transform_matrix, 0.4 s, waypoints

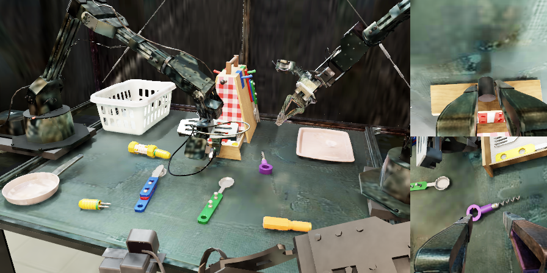R 124 -171 116, -34 62 -70, 91 2 -42, 34. L 60 -6 32, 37 1 -93, -5 100 -1, 18. Camera -727 -251 432, 87 29 -40, 32 -95 0
right matrix: 0.249 0.906 -0.343 0.124 0.783 0.020 0.622 -0.171 0.570 -0.424 -0.704 0.116; gripper: 0.034
left matrix: -0.927 -0.054 0.370 0.060 -0.053 0.999 0.015 -0.006 -0.370 -0.006 -0.929 0.032; gripper: 0.018

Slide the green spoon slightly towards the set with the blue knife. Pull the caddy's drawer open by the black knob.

right matrix: 0.207 0.948 -0.243 0.196 0.642 0.055 0.765 -0.151 0.738 -0.314 -0.597 0.126; gripper: 0.036
left matrix: -0.928 -0.053 0.369 0.015 -0.051 0.999 0.013 -0.007 -0.370 -0.007 -0.929 0.032; gripper: 0.000
